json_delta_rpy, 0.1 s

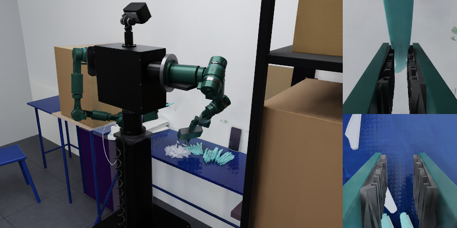R 485 58 31, 39 52 -76, 84 -55 5, 19. L 376 139 301, 69 -69 20, -7 -35 -94, 9. Camera -1037 -1085 920, 72 60 -34, 64 -77 0

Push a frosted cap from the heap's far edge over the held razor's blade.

{"right": {"position": {"x": 0.3, "y": 0.6, "z": -0.6}}, "left": {"grip": 0.00}}
